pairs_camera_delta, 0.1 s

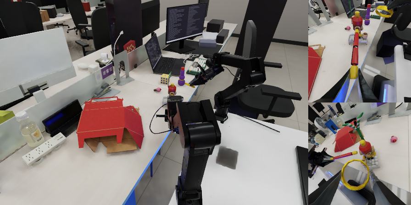R 215 -107 1042, -86 50 13, 3 -20 98, 63. L 98 59 921, 4 -11 99, 100 3 -3, 16. Camera 688, 0 -81 -59

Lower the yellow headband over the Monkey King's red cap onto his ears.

R: position x=-1 y=+0 z=-4 rotation rx=-1.0 ry=-1.0 rz=+0.4 grip=-41 | L: position x=+0 y=+0 z=+0 grip=-16
